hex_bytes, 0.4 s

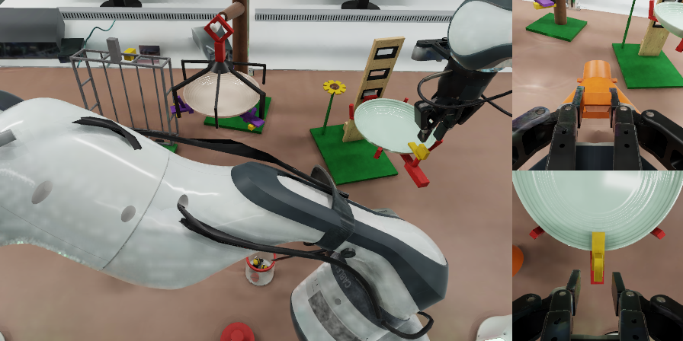R 381 466 502, 1 100 0, 97 -1 23, 30. L 163 545 365, -5 37 93, 99 -10 10, 24. Camera 728, 2 76 65, 100 -3 0

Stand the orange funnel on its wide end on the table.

800800800800800800A615838BE89C79B9F592CFFF
